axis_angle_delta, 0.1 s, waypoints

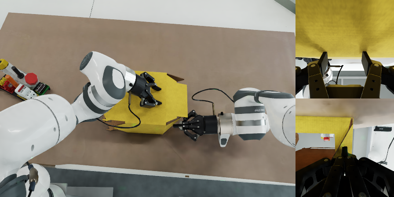R 317 -108 70, -3 97 -23, -100 -4 -3, 0. L 415 -28 136, 5 -69 -72, 100 7 0, 61. Camera 8 1 965, 43 2 -90, 7 -100 2

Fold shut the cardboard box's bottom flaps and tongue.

right position: 2.3 3.2 -0.5; rotation: -0.29 0.82 -0.49 2.4
left position: -1.4 1.3 -2.2; rotation: 0.99 0.07 -0.08 4.2; gripper: 6.1
